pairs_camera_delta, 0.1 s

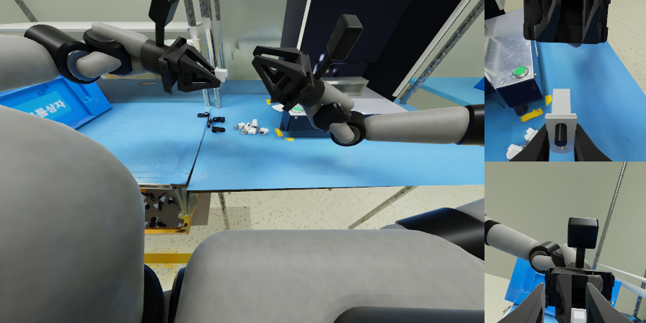R 30 -179 253, -87 -29 -39, 9 -89 45, 26. L -57 -174 311, 95 26 16, -15 85 -51, 15. Base. Camera 296, 0 -69 -72

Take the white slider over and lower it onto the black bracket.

R: position x=-6 y=-5 z=-11 rotation rx=+1.6 ry=-0.5 rz=+0.1 grip=-1 | L: position x=+4 y=-8 z=-20 rotation rx=+0.8 ry=+6.4 rz=-5.0 grip=-15
